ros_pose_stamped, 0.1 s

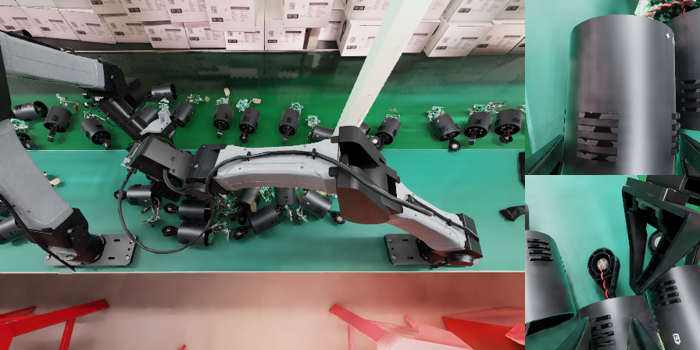R 173 247 65, 38 63 -68, 91 -37 17, 24. L 252 271 26, -35 -51 -79, -94 21 29, 67. Camera -84 -5 560, 46 0 -89, 0 -100 0
right_pose: {position: {x: 0.1733, y: 0.2469, z: 0.0647}, orientation: {x: -0.739, y: -0.541, z: -0.370, w: 0.156}}
right_gripper: {position: 0.0243}
left_pose: {position: {x: 0.2519, y: 0.2705, z: 0.0263}, orientation: {x: 0.625, y: -0.709, z: 0.078, w: 0.317}}
left_gripper: {position: 0.0671}

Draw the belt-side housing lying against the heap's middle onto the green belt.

right_pose: {position: {x: 0.1744, y: 0.2429, z: 0.0510}, orientation: {x: -0.747, y: -0.539, z: -0.362, w: 0.144}}
right_gripper: {position: 0.0240}
left_pose: {position: {x: 0.2519, y: 0.2698, z: 0.0273}, orientation: {x: 0.625, y: -0.710, z: 0.080, w: 0.315}}
left_gripper: {position: 0.0567}
